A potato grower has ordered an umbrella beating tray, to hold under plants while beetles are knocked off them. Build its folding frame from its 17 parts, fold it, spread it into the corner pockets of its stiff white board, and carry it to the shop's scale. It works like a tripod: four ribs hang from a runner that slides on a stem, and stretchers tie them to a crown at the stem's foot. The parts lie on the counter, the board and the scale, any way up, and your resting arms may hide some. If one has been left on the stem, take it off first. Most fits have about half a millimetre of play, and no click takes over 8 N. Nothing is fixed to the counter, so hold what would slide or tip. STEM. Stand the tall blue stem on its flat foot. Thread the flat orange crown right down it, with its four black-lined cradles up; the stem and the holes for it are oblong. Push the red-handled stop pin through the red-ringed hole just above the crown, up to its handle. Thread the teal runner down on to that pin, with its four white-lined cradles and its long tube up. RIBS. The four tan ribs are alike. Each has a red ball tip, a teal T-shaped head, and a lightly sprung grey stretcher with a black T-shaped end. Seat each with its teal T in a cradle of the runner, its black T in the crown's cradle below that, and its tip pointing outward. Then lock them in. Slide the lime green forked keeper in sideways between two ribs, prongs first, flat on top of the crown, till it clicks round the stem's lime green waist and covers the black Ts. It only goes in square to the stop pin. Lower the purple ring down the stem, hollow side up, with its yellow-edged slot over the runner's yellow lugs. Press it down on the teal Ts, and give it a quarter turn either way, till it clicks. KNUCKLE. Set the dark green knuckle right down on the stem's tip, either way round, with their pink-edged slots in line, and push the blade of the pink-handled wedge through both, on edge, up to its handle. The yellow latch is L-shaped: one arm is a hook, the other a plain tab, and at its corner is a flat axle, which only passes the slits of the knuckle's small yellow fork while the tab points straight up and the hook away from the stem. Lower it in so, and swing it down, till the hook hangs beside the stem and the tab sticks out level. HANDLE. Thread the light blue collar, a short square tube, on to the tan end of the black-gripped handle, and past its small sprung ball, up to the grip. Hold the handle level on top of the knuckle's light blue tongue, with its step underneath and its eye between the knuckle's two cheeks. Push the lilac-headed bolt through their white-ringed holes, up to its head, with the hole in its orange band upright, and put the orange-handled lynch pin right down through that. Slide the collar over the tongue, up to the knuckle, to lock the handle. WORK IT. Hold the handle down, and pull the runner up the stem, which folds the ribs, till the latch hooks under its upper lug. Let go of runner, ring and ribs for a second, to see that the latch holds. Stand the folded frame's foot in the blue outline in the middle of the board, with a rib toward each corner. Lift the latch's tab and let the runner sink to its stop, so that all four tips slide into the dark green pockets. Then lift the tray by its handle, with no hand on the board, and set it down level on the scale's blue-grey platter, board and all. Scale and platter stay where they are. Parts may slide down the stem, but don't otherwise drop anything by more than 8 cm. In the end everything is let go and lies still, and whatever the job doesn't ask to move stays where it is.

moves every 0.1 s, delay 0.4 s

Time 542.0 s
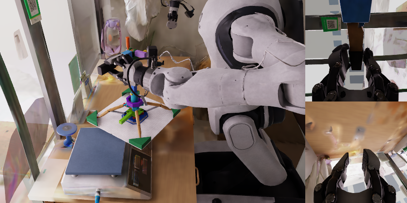C536 R527641627485594470515472405029e597542614 L463601435416500555499600499030e582574364

L492498465500488501490
L490498465500487500490
L488500464500487500490
L488499467500488500490
L486500471500490500490
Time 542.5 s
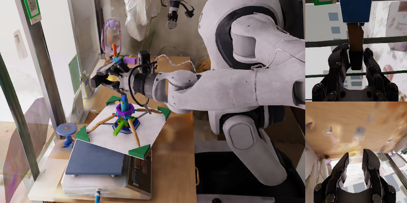C536 R527641627485594470515472405029e597542614 L459601417407500536500600499030e587573365

L485501476500491501490
L486501479500492501490
L491501486500495500490
L492504489500497500490
L491505491
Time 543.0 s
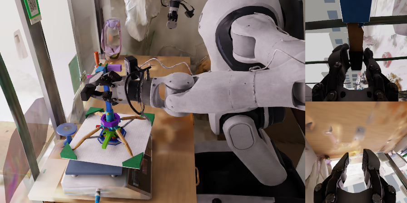C536 R527641627485594470515472405029e597542614 L453601401401501516501600499030e586573365

L492506492
L494505493500498500490
L496504494
L497503495
L497505496
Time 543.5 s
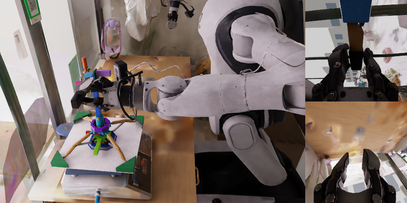C536 R527641627485594470515472405029e597542614 L448603395400500510500600499030e581574364

L498506497
L499506498
L500504497
L500502498
L500500498
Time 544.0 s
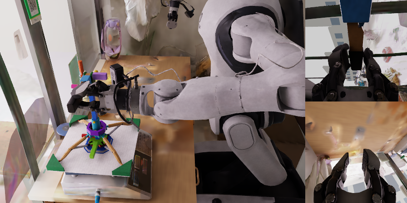C536 R527641627485594470515472405029e597542614 L446605394400500508500600499030e579575364

hold
L500500498
L500500497
L500500498
hold
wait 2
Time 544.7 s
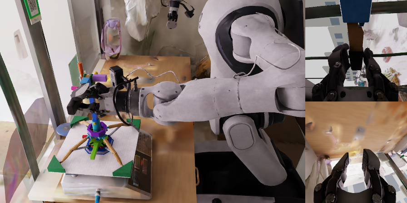C536 R527641627485594470515472405029e597542614 L445606394400501508501600499030e578575364

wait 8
L500504501
L500508502
L499511503
L499512503
L499508502
L499507502
L499506502
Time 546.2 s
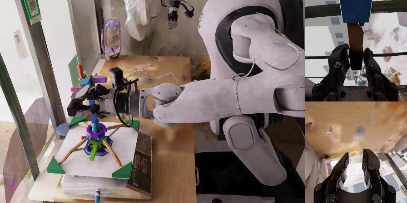C536 R527641627485594470515472405029e597542614 L445608393400500508500600499030e577575364

L500507502
L500506502
L500506501
L500506501
L500507501
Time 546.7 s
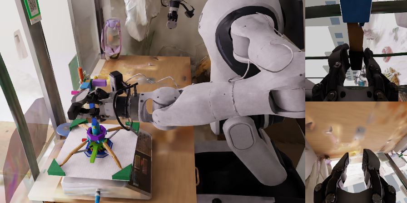C536 R527641627485594470515472405029e597542614 L445611394400500508500600499030e575576364

L500507502
L500505502
L500503502
L500502501
L500502501
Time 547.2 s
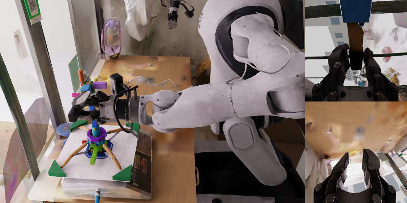C536 R527641627485594470515472405029e597542614 L445613394400500508500600499030e574576364

L500502501
L500502501
hold
hold
L501501500501501499518
L501501500501501499518
L500500499500500500513
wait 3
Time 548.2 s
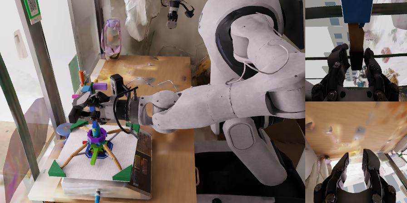C536 R527641627485594470515472405029e597542614 L445614395400500509500600500038e574576364

hold
L506501499
L511501499
L522501498
L528500499
L526501498
L521501499
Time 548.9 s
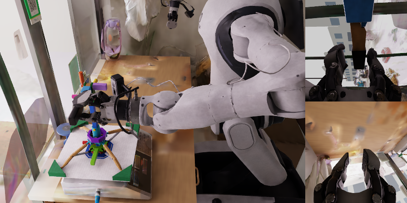C536 R527641627485594470515472405029e597542614 L446614394400500509500600500045e576576364

L518501499
L515501499
L512501500
L509501500
L508501500
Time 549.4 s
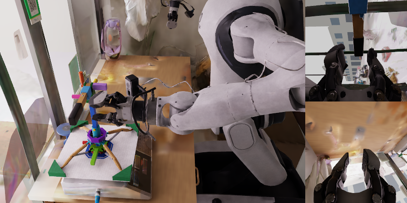C536 R527641627485594470515472405029e597542614 L457613393400500509500600500045e585573365

L508500500
L507500500
L507501500
L506501500
L504501500
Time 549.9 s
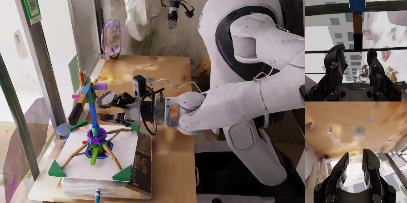C536 R527641627485594470515472405029e597542614 L462613393400500509500600500045e590571366

hold
hold
hold
hold
hold
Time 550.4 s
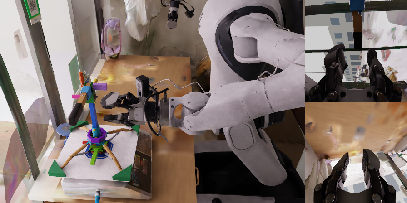C536 R527641627485594470515472405029e597542614 L465614392400500508500600500045e592570366

hold
hold
hold
hold
hold
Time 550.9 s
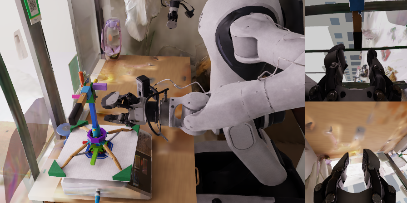C536 R527641627485594470515472405029e597542614 L465614393400500509500600500045e592570366

hold
hold
hold
hold
hold
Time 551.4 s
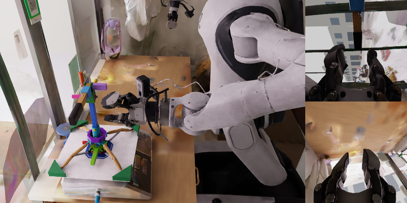C536 R527641627485594470515472405029e597542614 L465614393400500509500600500045e592570366

done
